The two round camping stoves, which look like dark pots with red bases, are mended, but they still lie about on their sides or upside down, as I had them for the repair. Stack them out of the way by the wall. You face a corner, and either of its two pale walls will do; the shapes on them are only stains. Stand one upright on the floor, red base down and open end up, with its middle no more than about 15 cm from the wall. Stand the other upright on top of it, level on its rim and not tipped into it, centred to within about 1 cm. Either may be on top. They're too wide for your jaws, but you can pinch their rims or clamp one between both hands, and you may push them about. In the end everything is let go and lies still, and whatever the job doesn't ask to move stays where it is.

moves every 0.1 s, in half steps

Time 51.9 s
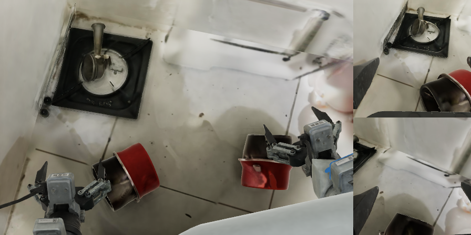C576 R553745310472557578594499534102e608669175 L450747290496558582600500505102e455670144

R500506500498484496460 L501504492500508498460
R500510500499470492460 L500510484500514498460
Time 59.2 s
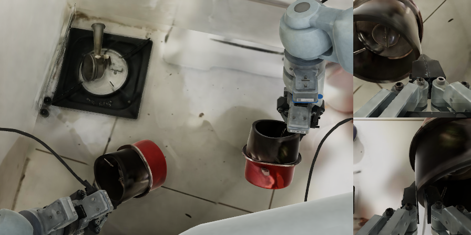C576 R565772302512588454402518510008e618654296 L471774270554580526544500410000e410671172

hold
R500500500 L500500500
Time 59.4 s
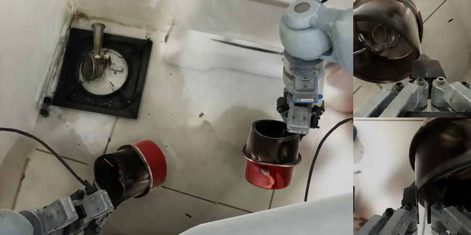C576 R565771302512588454402518510008e618654296 L471774270554580526544500410000e410671172

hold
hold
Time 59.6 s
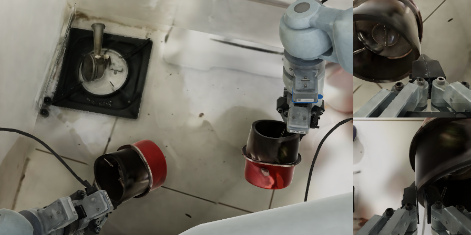C576 R565772302511588454402518510008e618654296 L471774270554580526544499410000e409671172

hold
R496486502514498499493 L492486497508504501538
R492472503528494499493 L483470494516508502538
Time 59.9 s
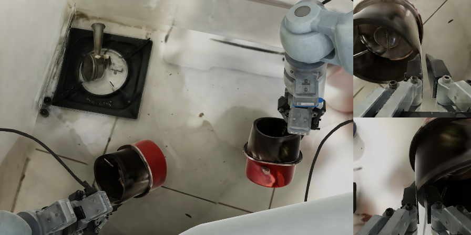C576 R565770303513591461402519511008e621653295 L471772270554579528542503409018e409669171

R480462498530492503493 L483474494524510497530
R472462495530490505493e527462495 L490482499529510491511
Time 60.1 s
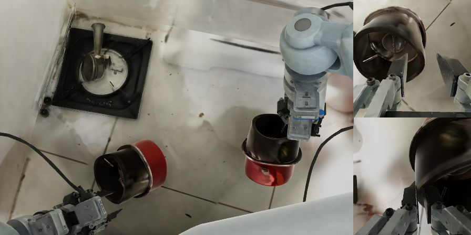C576 R564767303513595472402517511008e624650294 L470768270558574534538512408037e407666169

R478462498530490503493e522462498 L490496495529510493500
R482462498530490501493 L490498499531510495500
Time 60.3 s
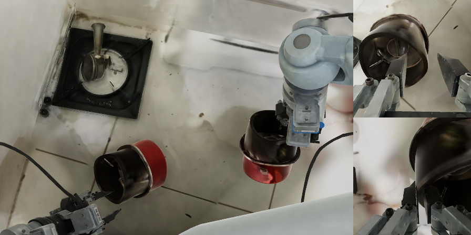C576 R562764304514598484402516510008e627646293 L470767271561568540535522409038e407664167

R480464496530492501493 L494500499532510501500
R480464496530492503493 L494500501532512505500
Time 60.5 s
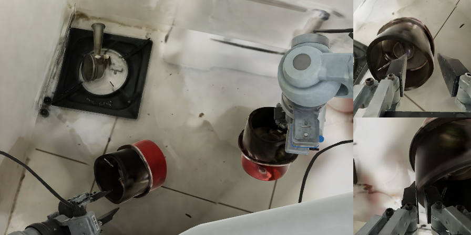C576 R561761304514599493402515509008e628645292 L469767271562565544532531410038e408663166

R480464496532492503493 L500498504529512511500
R484466496530492501493 L497498510528512517500
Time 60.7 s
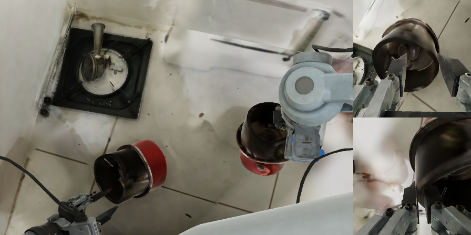C576 R560757306514599509401513508008e630644291 L468767272561562549524545414038e409663165

R483468492528492503493e504490500 L502492516524512521500
R484470496530492503493e504490502 L499492526519512526500
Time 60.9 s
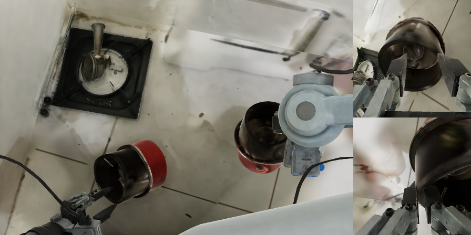C576 R558754306513597520401512507008e630643291 L468767274558564551515554417038e409663164

R486468499532492503493 L498486540513512530500
R486470495528492505493 L497484548509512527500
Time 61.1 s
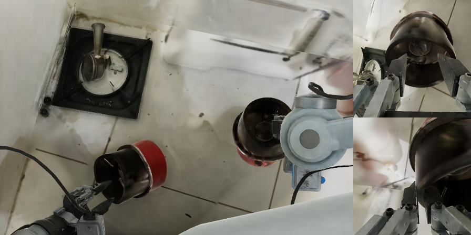C576 R557751307511594532401510506008e631643290 L467766277552568551505558418038e409664165

R491484489514494503493 L502484536506508517500
R497490492510498501493 L499490528501504510500
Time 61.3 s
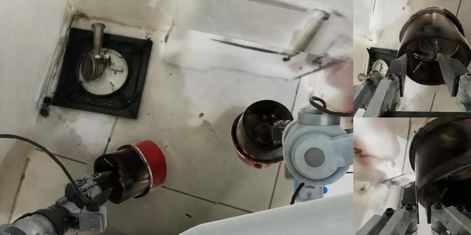C576 R557750305510593535400509504008e631644290 L467765281550569552501559420038e409665166

R496490504512498501493 L497494526499504510500
R492492497508496503493e493492511 L495490532501504510500
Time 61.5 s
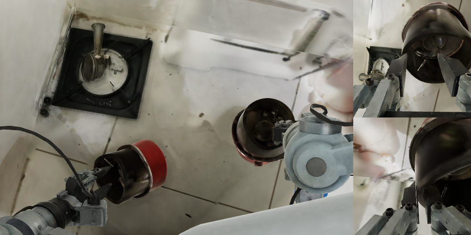C576 R557749306509591540400508504008e631644290 L466765284548572550497559419038e408666169

R494492497508498503493e493490513 L498492522499504508500
R494490503508498501493 L498494518499504506500
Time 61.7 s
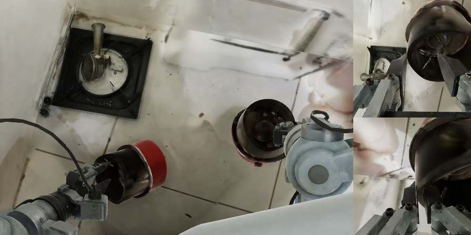C576 R557748306509590542400508504008e630643291 L466764285547573550495558419038e408667170

R494492501506498501493 L496494516499502506500
R494492501506498503493 L497496514499502506500
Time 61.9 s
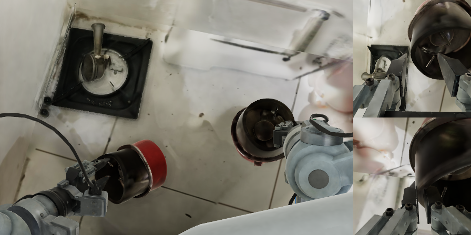C576 R556747306508589544400507503008e630643291 L466764287545575549493557418038e408668171

R496494502506498503493 L499496514
R498494500506498501493 L496496516500502504500
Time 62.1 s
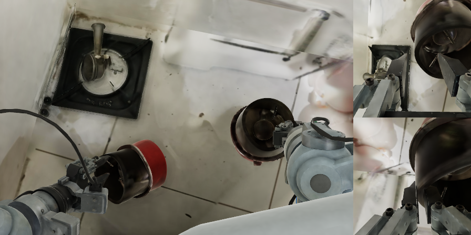C576 R556747306508588546400507503008e630643291 L465763289545575548491557418038e407669172

R498496500 L497498510
R496498500 L502498504
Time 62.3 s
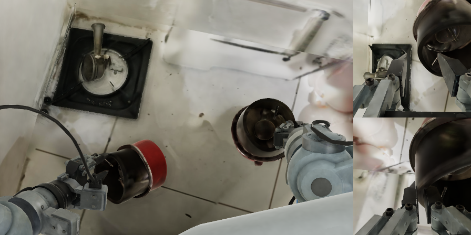C576 R556747306508588547400507503008e630643291 L465763289544576548491557418038e407669173

R496498502
R496498502
R496498502
hold
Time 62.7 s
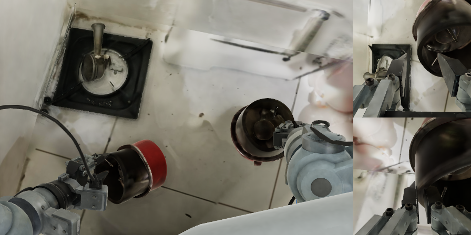C576 R556747306507588547400507503008e630643291 L465763289544576548491557418038e407669173

hold
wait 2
L511520511500502502500
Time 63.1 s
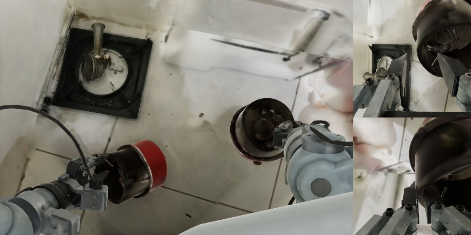C576 R556746306507588547400507503008e630643291 L465763289544576548491557418038e407669173

L518536520
L514528516498502500500
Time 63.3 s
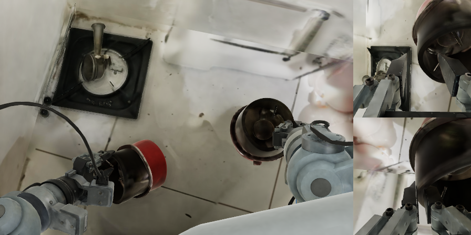C576 R556746306507588547400507503008e630644291 L468767292544576547489557418038e410673176

L509524511
L510524515
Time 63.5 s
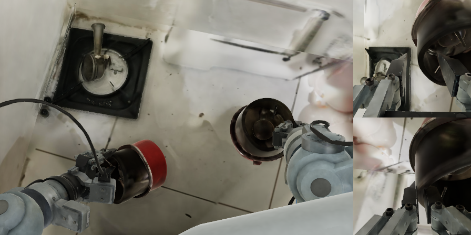C576 R556746306507588547400507503008e630644291 L469769293544577547489557418038e411676177

L513524511
L509520509
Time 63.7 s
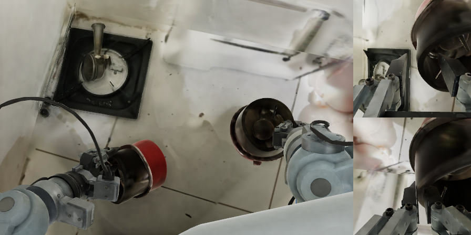C576 R556746306507588547400507503008e630644291 L470771294544577547489557418038e412678179

L507516509
L507514507
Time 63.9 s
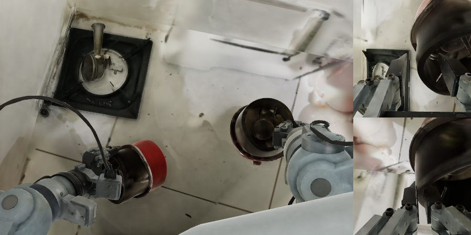C576 R556746306507588547400507503008e630644291 L471773295544577547489556418038e413679179

L507512507
L507512507
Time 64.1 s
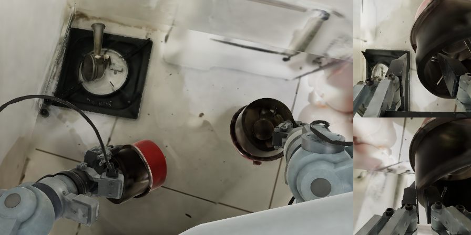C576 R556746306507588547400507503008e630644291 L471774296544577547489556418038e414680180

L505512507
L504510504
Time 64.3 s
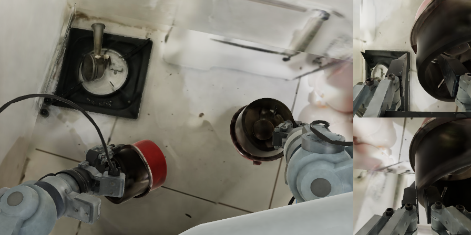C576 R556746306507588547400507503008e630644291 L472775296544577547489556418038e414681181

L502504502500500500462
L502500500500500500462
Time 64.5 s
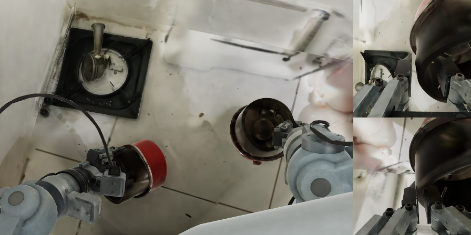C576 R556746306507588547400507503008e630644291 L472775297544577547489556418017e415681181

L500500500500500500475
L500502498500502500493
